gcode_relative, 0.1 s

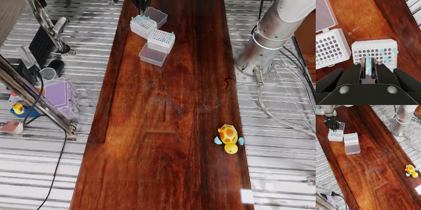R 537 -165 135, 0 0 -100, 80 -60 0, 9. Camera 399 597 691, 4 -45 -89, -100 -7 0

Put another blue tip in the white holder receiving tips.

G91 G1 X-0.6 Y-0.5 Z-2.6 A0.0 B0.0 C0.0 S0.0
